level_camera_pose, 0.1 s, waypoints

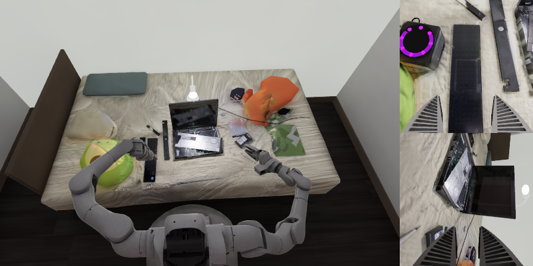R 299 1266 732, -59 34 74, -21 -94 26, 39. L -331 1351 706, -2 95 31, 100 0 5, 90. Camera 1422, 0 83 56, 100 0 0
R575816433441534574479406526039 L417838426498595531600500505090

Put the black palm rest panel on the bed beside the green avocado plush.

R575816433441534574479406526040 L417832423499595531600500505092
